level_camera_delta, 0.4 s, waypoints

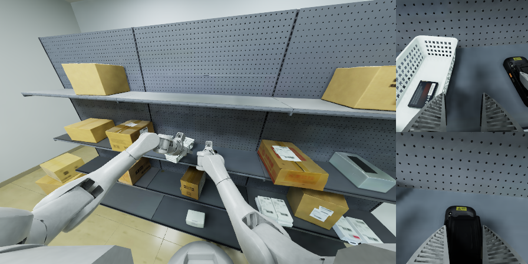R 112 545 679, 25 54 80, 97 -10 -23, 55. L -77 510 665, 26 67 70, 94 1 -35, 59. Base. Camera 592, 0 46 89, 100 0 0

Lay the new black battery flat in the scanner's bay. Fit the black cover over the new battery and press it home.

R499498500500500499490 L501499500500500500501 B500500500
